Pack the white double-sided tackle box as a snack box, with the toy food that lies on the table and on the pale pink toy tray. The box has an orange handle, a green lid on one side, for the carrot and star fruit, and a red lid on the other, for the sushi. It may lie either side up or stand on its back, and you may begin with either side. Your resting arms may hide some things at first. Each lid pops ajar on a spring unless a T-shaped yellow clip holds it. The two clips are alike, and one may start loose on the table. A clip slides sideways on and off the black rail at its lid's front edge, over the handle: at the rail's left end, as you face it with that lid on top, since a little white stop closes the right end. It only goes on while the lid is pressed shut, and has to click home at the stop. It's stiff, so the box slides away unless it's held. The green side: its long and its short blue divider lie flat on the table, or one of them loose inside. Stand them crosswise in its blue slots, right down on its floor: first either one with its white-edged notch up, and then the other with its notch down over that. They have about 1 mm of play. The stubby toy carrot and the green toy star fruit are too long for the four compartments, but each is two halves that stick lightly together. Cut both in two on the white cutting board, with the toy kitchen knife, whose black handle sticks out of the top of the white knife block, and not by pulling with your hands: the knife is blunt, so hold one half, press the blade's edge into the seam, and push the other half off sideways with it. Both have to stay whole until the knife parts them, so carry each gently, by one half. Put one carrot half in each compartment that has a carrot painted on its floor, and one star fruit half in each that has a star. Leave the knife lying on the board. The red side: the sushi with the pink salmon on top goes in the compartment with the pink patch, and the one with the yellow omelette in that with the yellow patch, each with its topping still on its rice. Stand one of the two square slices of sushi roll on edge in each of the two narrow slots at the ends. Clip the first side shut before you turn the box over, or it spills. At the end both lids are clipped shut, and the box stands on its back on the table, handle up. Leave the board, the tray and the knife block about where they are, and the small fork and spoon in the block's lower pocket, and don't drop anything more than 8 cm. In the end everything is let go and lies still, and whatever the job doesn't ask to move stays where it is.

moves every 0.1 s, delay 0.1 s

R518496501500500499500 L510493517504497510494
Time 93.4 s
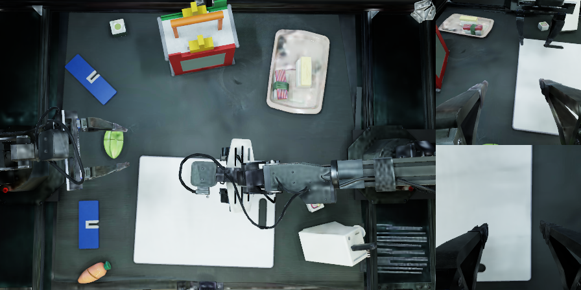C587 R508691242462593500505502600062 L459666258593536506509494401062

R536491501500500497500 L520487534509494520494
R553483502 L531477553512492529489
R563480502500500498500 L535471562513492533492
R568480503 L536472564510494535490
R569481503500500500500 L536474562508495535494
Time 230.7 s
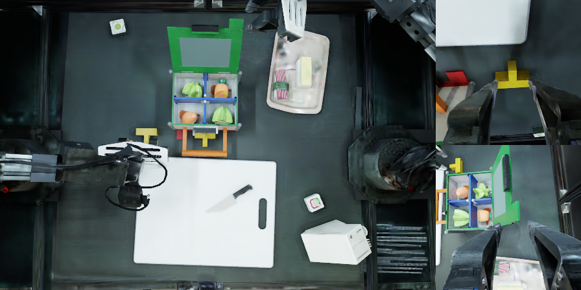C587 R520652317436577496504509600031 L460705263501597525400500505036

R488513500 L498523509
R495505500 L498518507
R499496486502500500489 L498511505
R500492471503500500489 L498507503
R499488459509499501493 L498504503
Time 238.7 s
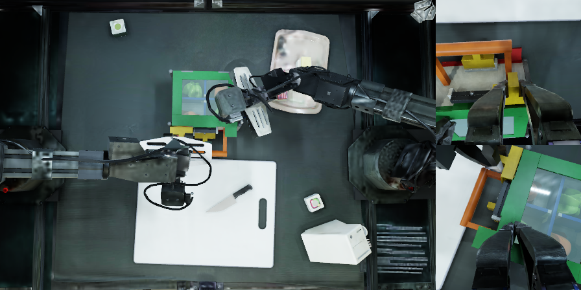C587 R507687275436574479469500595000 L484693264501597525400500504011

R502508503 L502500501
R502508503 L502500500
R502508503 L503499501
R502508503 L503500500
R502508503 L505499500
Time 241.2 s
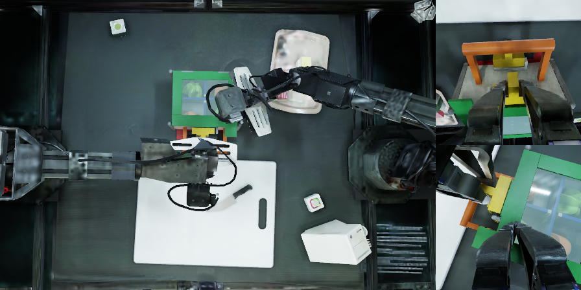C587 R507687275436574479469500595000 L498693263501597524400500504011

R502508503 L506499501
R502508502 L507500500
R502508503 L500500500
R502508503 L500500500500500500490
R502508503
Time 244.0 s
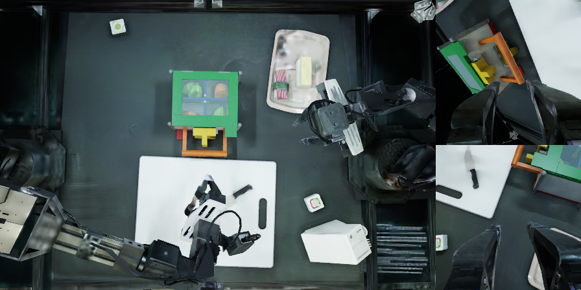C587 R549673264437575479469501595030 L498687240510570570464568437031

L498532532518476479500
L498518520512486488500
L498508510507495495500
L499501503503499499500
L499499501
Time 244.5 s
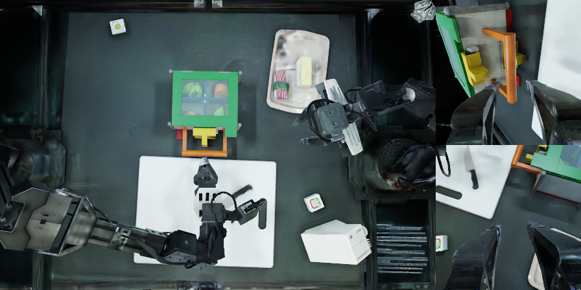C587 R549673264437575479469501595030 L498697250503556583497583444031

hold
L499499501
hold
hold
hold
hold
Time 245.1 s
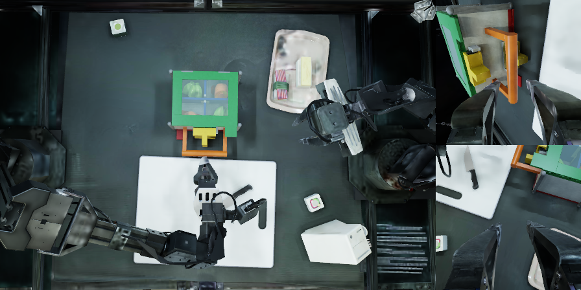C587 R549673264437575479469501595030 L497697250503555583497583445031

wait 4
L500505508
L500511518
L501514522
L502513524
L501511519
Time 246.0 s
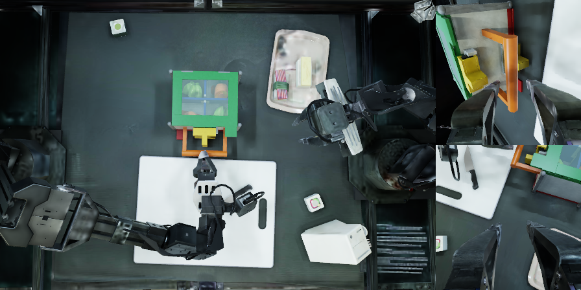C587 R549673264437575479469501595030 L497701255503555584497584445031

L501509514
L501506507
L501503504
L500501502
L500501502
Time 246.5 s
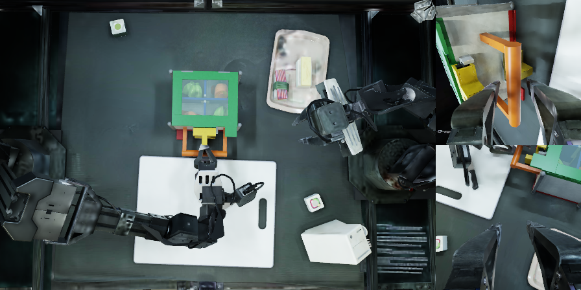C587 R549673264437575479469501595030 L498703259503555584497584445031

L500501502
L501500502
L500500501500500500468
L500500501500500499468
L500501500500500500482
L500499500500500500490
L501499500500500500490
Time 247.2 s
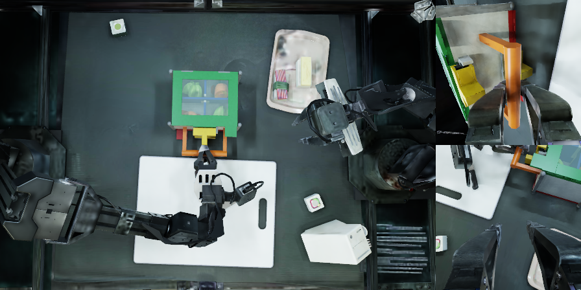C587 R549673264437575479469501595030 L497704259503555584497584445011

L500499500500500500490
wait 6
L500483506
L500467511
L501452518
L502444524
L502445529
L503447531500500497490
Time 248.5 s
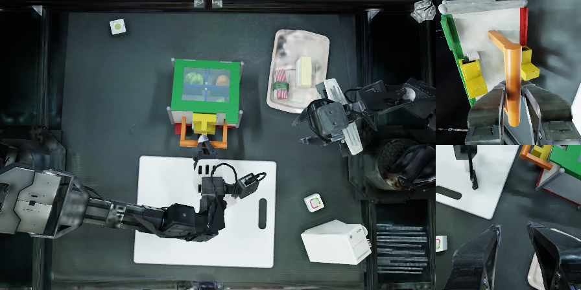C587 R549673264437575479469501595030 L497692266502556583496583445011

L503452536492500497490
L503456539483500497490
L504461543475499497490
L505464545471498496490
L504464539475499496490
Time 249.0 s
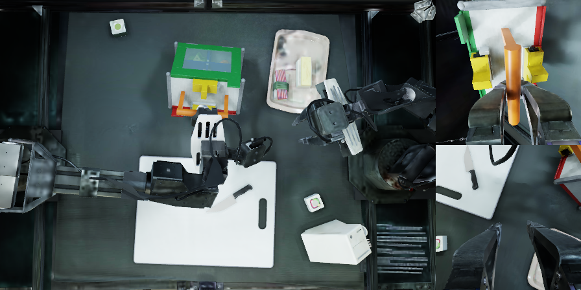C587 R549673264437575479469501595030 L497676281501572569492569428010

L503462533480499495490
L502463516488513497490
L502463501492528496490
L504466491494543496491
L503472489494549496491
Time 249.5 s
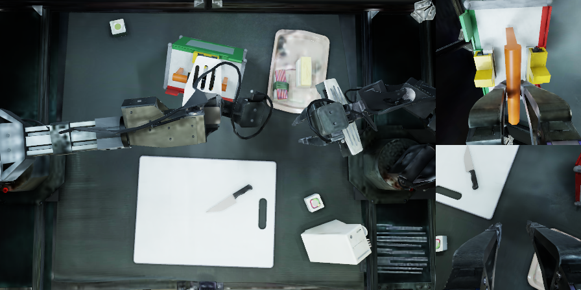C587 R549673264437575479469501595030 L497665292509587548474549417010

L500481492493549498491
L499486496493546499491
L500489496492544501491
L501489494492542503491
L502489492492544507491
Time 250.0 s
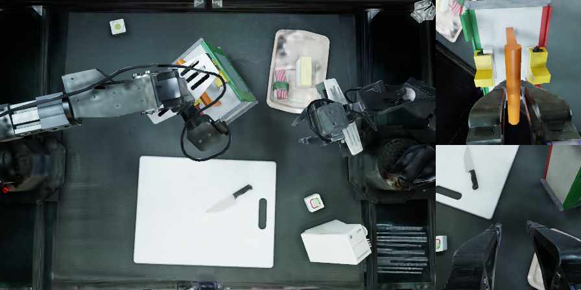C587 R549673264437575479469501595030 L495663289529593522419536454010

L503487492493545510491
L506489494495546515491
L505492495497547519491
L506493497501548522491
L506493499505548523491
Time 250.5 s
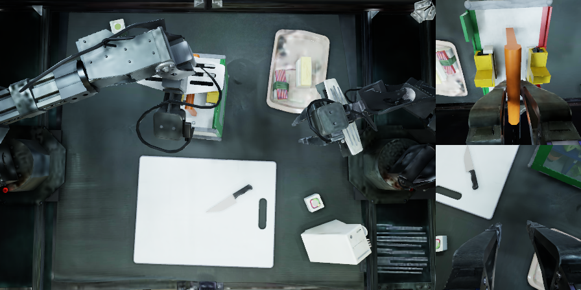C587 R549673264437575479469501595030 L493661289509600500403508521010

L507493500512547523491
L508494499516547522491
L511494499520547518491
L511495502522545516491
L512496504522542511491
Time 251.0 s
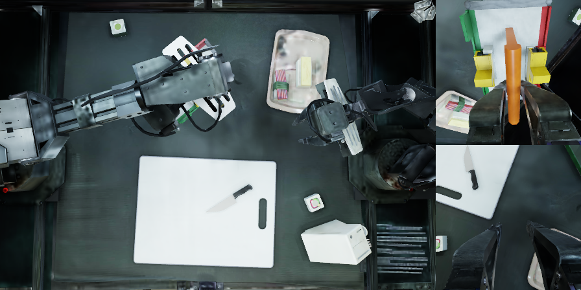C587 R549673264437575479469501595030 L495661291481594527445467577010

L512500505521541508491
L509500503516531503491
L507499502511521500491
L504505500506511499491
L503508499504506498491
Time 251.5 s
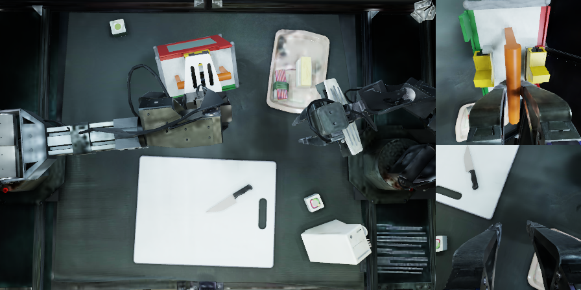C587 R549673264437575479469501595030 L498667293489583554488445582010

L503509490507503498491
L505512482511503499491
L507517467518503502491
L509521458523503504491
L510527454523503505491
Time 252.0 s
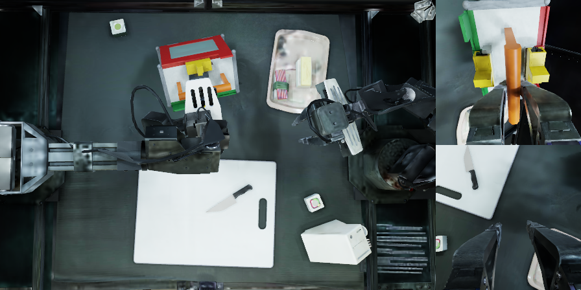C587 R549673264437575479469501595030 L499671287490573568488431572010

L509530452521504505491
L507534455513504504491
L506538457507504504491
L505541461501504504490
L504541466499503503490
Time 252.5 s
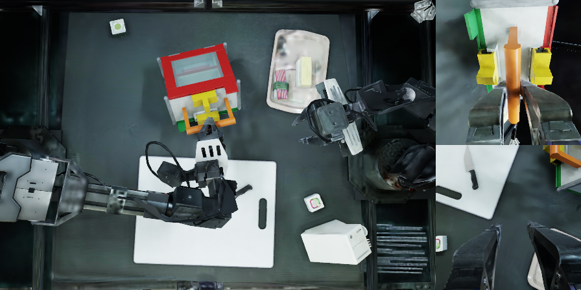C587 R549673264437575479469501595030 L501686270489553584491415552011

L504536474498502502505
L504533479498502502500
L503528483498502502514
L503524487
L504521489499502500506
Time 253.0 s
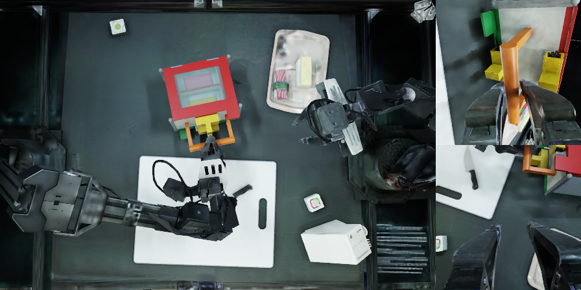C587 R549673264437575479469501595030 L502698264488554583493416553019

L504519489
L503512492
L503506494
L502503494
L503502494
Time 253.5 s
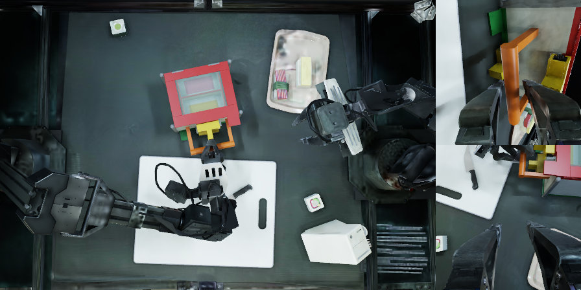C587 R549673264437575479469501595030 L502703262488554583493416554022

L502502494
L502501495
L501502496
L501501498
hold
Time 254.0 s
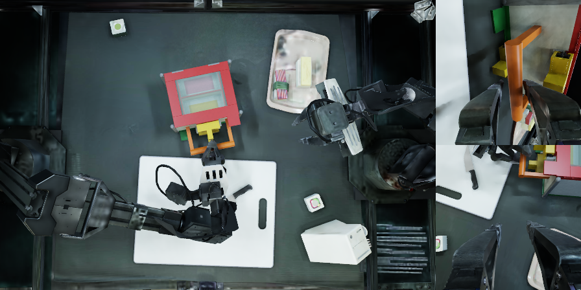C587 R549673264437575479469501595030 L503704261490554583493416554022

hold
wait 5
R483504507499497498494 L500500500500500500511
R467508513497493496494 L499500500500500500511
R448511519498490496487 L499500500500500500507
R438513522498489498490
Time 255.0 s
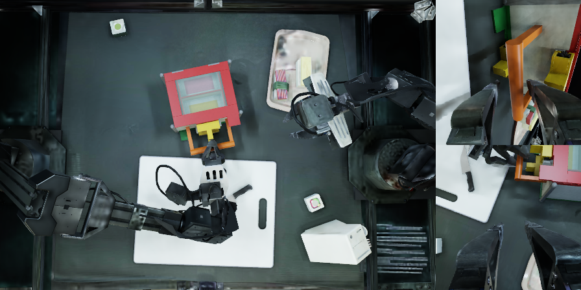C587 R542675268440576475465504594023 L503704261490555583494416554032

R433513524500489501488 L501492489
R431512525502490503492 L502484477
R438510521503491504488 L503475474496495492500
R444508519503493505492 L502471476493490484500
R465502510502495504500 L501461490487480472500
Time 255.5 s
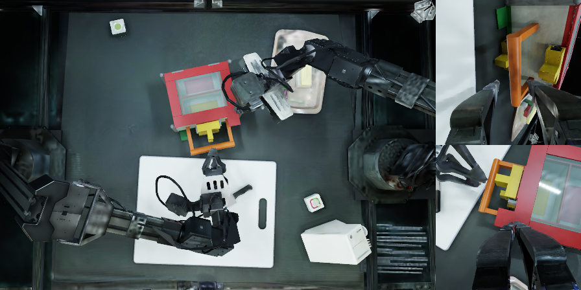C587 R515682279444576467452503588000 L503699254489557582489418556033

R484498503502498503500 L501451499482473463500
R494494499 L501448506479467460500
R497494498 L500451510478465461500
R498494497 L499460515479462464500
R498494497 L498466519479460466500
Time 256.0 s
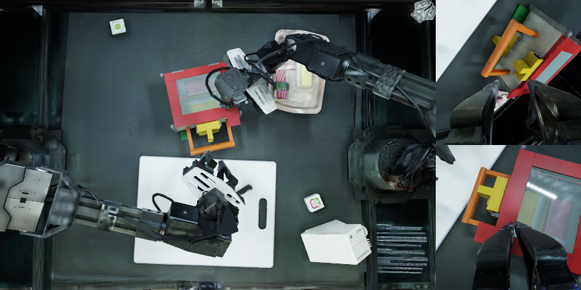C587 R509684282443575467451501587000 L503682253495581559428456553033

R498494498 L496486524480456472500
R499495499 L494502529481452477500
R499496499 L494518522483455485500
R500497500 L496525514484459489500
L498518506490475494500
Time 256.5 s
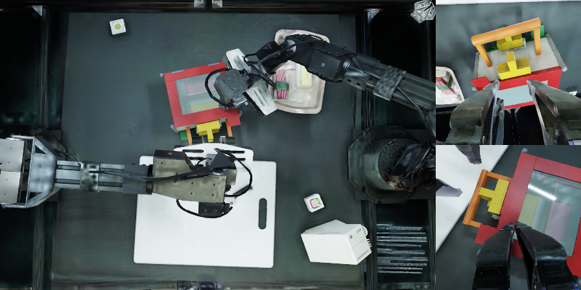C587 R508683281443575467450501587000 L502680263496595532400497497033

L499512501495489498500
L499506498498497499500
L499504499
L500502499
hold
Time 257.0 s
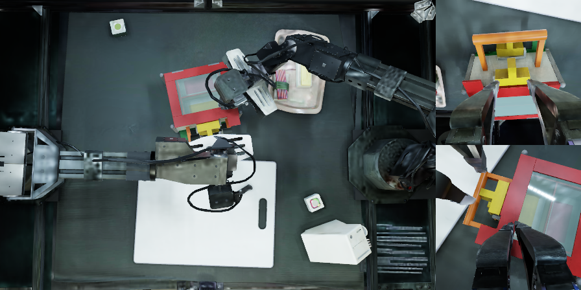C587 R508682281443575467450500586000 L502683264495597526401500484033

hold
hold
hold
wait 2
L500508502
L500517505500499500500
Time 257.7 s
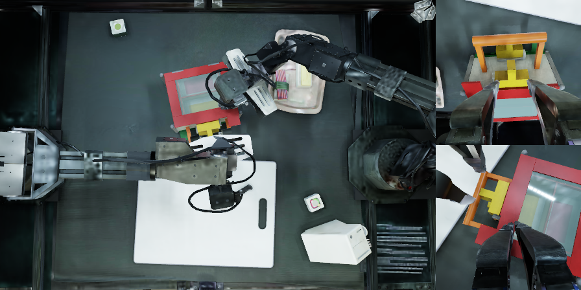C587 R508682281443575467450500586000 L502684263495597525402500482033

R500508500500499500500 L499521507
R500516500 L499522508
R501521500 L498519508
R502523499498500498500 L499515506
R503521498498500497500 L500510505
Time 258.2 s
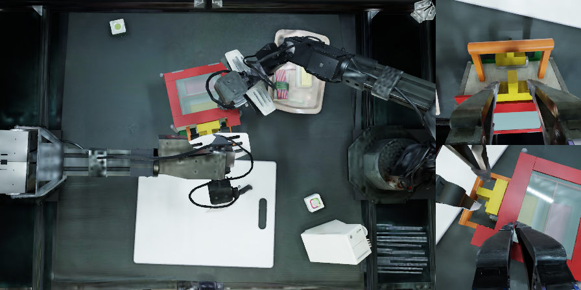C587 R507685281442574467449498586000 L501691265496597524402500482033

R503520498498500497500 L499507503
R503516498 L499504502
R503513498 L499503503
R504513499 L500502503
R505514499499500497500 L500502503
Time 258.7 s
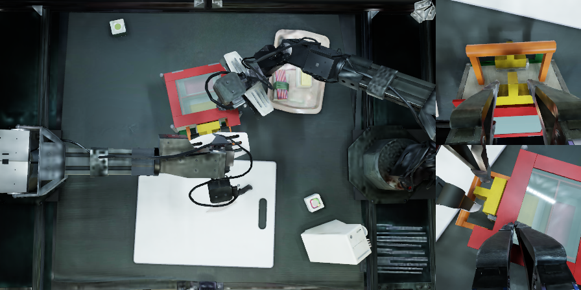C587 R507687281441574467449498586000 L501693265496597524402500482033

R505514499499500497500 L500502501500500500467
R505514499499500497500 L500501501500500500467
R505514498499500497500 L499501501500500501480
R505514498499500497500 L500501501500500500489
R505513499498500496500 L500501501500500500489
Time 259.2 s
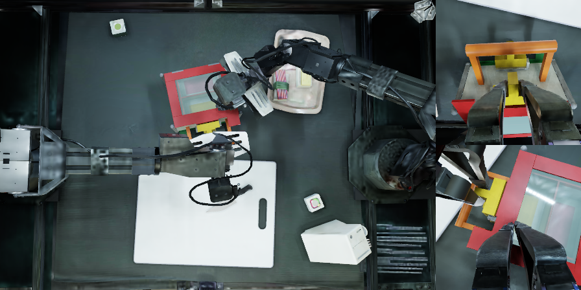C587 R507687281441573467449498586000 L501693266495597525402500481011

R505513498499499496500 L500501501500500500489
R505513498499499496500
R505513499499500496500
R505513499499499496500
R505513499499499497500
R506514499499499496500
R505513498499500496500
R505513498499500496500
R505514498499500496500
R505513499499499496500
R505512499499499497500
R505514498499499496500
R505513498499500496500
R505513499499500496500
R505513499499500497500
R505513499499499496500
R505513499499500496500
R505514499499500496500
R505513499499499497500
R506514499499499496500
R505513498499500496500
R505513498499500496500
R505512499499500497500
R506513499499499497500
R506514499499499496500
R506514498498500496500
R505516499498500496500
R505517499499500497500
R505518498499500496500
R506517498499500496500
